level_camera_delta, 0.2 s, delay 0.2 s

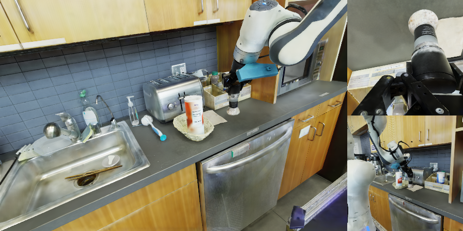R 238 249 733, -7 86 50, -99 -1 -13, 55. Camera 435, -6 42 90, 99 14 0

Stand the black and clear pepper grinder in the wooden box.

R495457547500495499459
